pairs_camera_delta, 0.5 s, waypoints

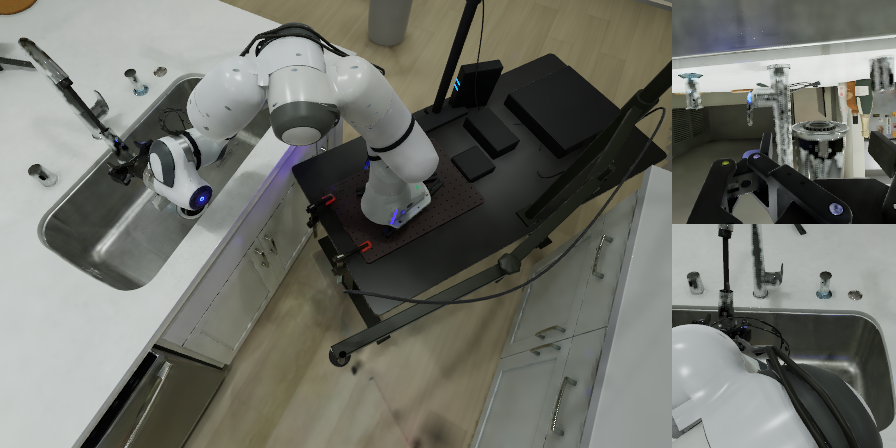R -601 -197 1087, -80 -40 45, -58 71 -40, 88. Camera 1230, 0 -43 -90

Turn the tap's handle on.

position x=+56 y=+19 z=-72 rotation rx=-0.7 ry=+2.7 rz=+0.4
